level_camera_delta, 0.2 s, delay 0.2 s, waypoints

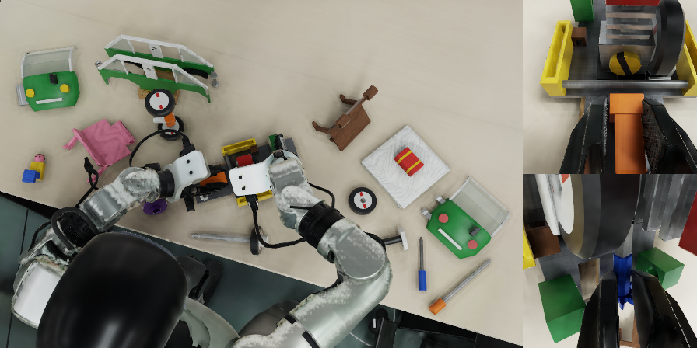R 31 893 308, -5 88 48, -27 -47 84, 12. L -74 901 276, 83 50 25, 29 1 -96, 22. Camera 928, 0 95 30, 100 0 0

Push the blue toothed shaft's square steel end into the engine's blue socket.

R506499502502503499488 L500500500500499500478
